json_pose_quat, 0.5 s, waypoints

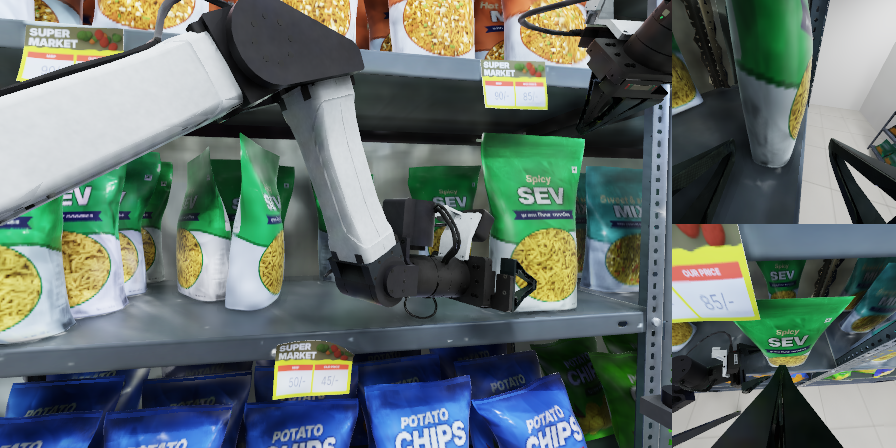R 204 -323 275, 84 -4 -55, -4 -100 0, 0. L 286 -257 57, 26 -96 -11, -96 -26 4, 97. Camera -150 64 156, 99 -16 -3, -16 -99 0
{"right": {"position": [0.204, -0.323, 0.275], "rotation": [0.011, 0.880, -0.016, 0.475], "gripper": 0.000}, "left": {"position": [0.286, -0.257, 0.057], "rotation": [0.416, 0.598, -0.443, 0.522], "gripper": 0.097}}

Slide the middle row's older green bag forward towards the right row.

{"right": {"rotation": [0.011, 0.879, -0.016, 0.476]}, "left": {"position": [0.351, -0.154, 0.127], "rotation": [0.354, 0.590, -0.320, 0.651], "gripper": 0.098}}
